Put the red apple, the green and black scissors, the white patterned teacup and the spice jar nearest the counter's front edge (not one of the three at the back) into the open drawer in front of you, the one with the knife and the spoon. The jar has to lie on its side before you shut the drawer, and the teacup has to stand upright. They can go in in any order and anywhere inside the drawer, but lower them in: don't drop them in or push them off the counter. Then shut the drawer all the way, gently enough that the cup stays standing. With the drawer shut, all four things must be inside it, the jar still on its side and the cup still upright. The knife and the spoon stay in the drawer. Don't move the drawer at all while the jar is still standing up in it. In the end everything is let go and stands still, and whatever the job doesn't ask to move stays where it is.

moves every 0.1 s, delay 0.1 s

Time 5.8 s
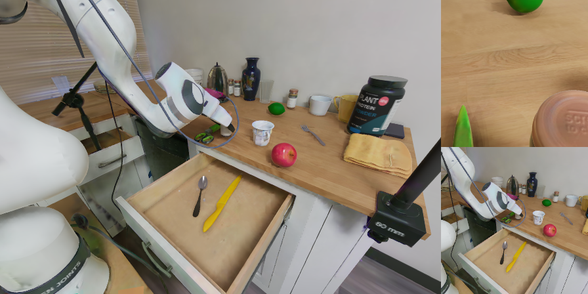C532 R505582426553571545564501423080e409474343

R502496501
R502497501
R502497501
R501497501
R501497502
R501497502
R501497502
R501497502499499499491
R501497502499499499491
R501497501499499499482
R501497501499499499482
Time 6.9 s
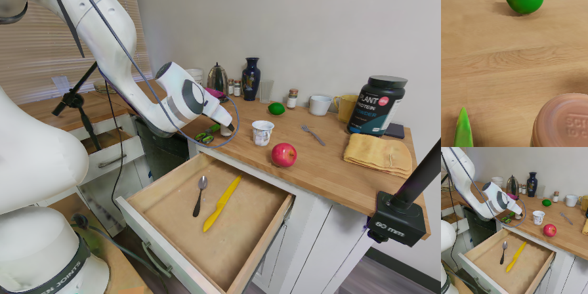C532 R505582426554571545564501423068e409474344

R501498500499499499482
R501498500499499499482
R501498500499499499482
R501498500499499499482
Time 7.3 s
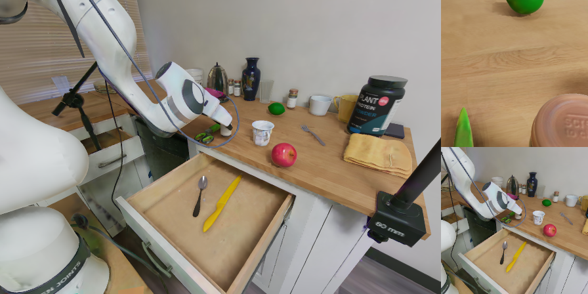C532 R505582426554571545564501423047e409474344

R501498500499499499491
R501498500499499499491
R501498500500499500491
R501498500
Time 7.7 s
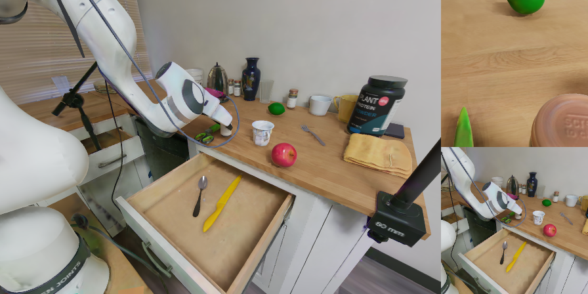C532 R505582426554571545564500424047e409474344

R501498500
R501498500
R501498500
R501498500
R500498500
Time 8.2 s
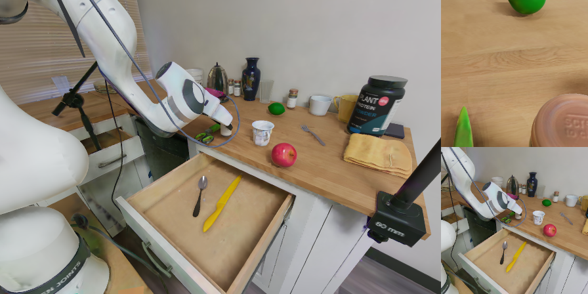C532 R505582426554571545565499424047e410474343

R500498501
R499498501
R499498501
R498498501
R498498501
R498498501
R498498501
R498498501
R498498501
R498498501
R498498501
R499499501
hold
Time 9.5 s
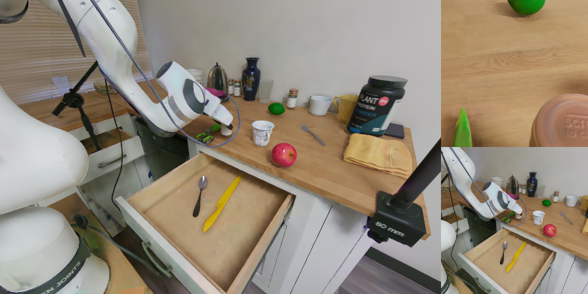C532 R505582426553571546565500424047e410473343

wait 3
R499492499
R499483499
R492470488498502504490
R488463480496504508490
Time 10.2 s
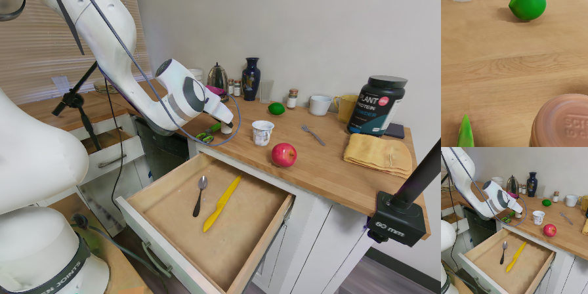C532 R506578426554570546565500424047e410472340

R483473476495504511490
R480486474495503513490
R478503471494502516490
R476516469493502517490
